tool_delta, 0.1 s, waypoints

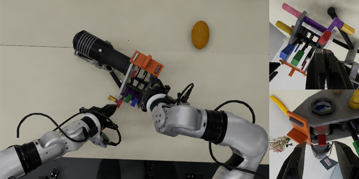R 38 639 177, -20 69 69, -43 58 -70, 38. L -63 707 128, 53 64 56, -85 46 26, 0. Camera 840, 0 97 25, 100 0 0

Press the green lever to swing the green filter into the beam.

R500500500500499501503 L500500500500501500500
